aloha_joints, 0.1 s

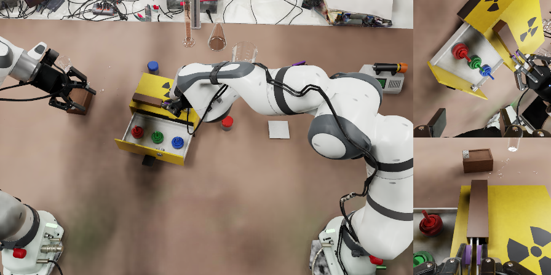R joints 45 35 14 -101 90 172 -111, 441 101 145, 18 69 -70, 97 -25 0, 20. L joints -22 -17 19 -148 -49 114 -4, 371 341 272, -14 -75 -64, 54 -60 59, 65. Camera -198 -30 1184, 44 -1 -90, 2 -100 2
[-0.378, -0.289, 0.336, -2.585, -0.854, 1.989, -0.069, 0.73, 0.782, 0.616, 0.241, -1.770, 1.575, 3.000, -1.933, 0.22]

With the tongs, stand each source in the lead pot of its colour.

[-0.378, -0.289, 0.336, -2.585, -0.854, 1.989, -0.069, 0.73, 0.773, 0.617, 0.252, -1.764, 1.637, 3.006, -1.991, 0.58]
